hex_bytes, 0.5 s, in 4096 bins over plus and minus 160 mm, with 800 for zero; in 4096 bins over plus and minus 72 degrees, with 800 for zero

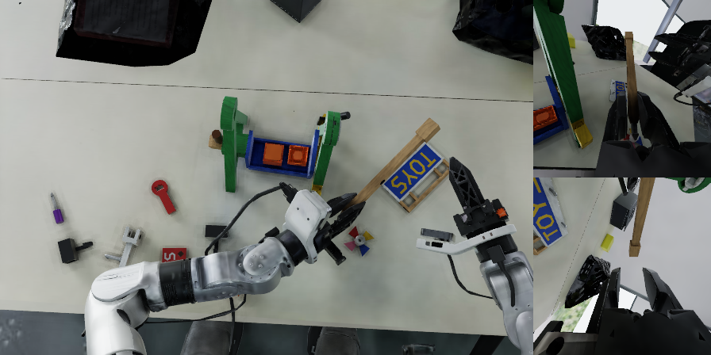R 262 668 178, -29 11 95, -46 -89 -4, 29. L 129 715 139, 81 16 57, 59 -31 -75, 12. Camera 834, 0 97 24, 100 0 0

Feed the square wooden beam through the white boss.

A4973E5BB6C59D2988A167C871E5A3683787A03FFF
